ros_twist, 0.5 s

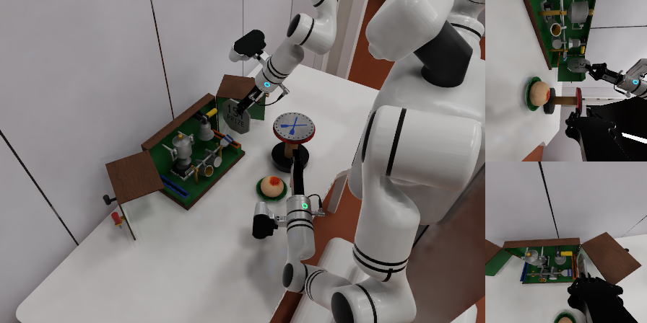R 413 -71 176, 50 -3 -87, -10 -99 -3, 6. L 224 -26 133, 49 -87 -1, -1 -2 100, 23. Camera 6 583 849, 34 -56 -76, -85 -53 0

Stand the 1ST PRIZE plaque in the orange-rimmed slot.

right_twist: {linear: {x: 0.037, y: 0.014, z: -0.048}, angular: {x: -0.03, y: 0.00, z: 0.01}}
right_gripper: {position: 0.000}
left_twist: {linear: {x: -0.001, y: 0.000, z: 0.001}, angular: {x: 0.00, y: 0.00, z: 0.01}}
left_gripper: {position: 0.022}
